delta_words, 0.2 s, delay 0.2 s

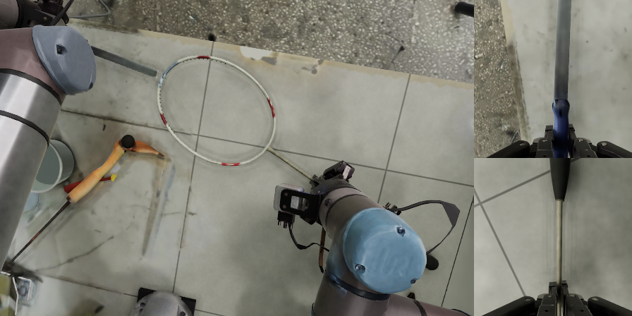R 111 609 -123, -6 100 4, -57 0 -82, 7. L -399 600 164, -3 100 1, -32 0 -95, 19. Camera 642, -9 99 -12, 100 9 0

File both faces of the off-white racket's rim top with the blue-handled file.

R down 6 tipnear 1 tipright 1 close 7 L left 4 down 11 away 1 tipright 1 close 18
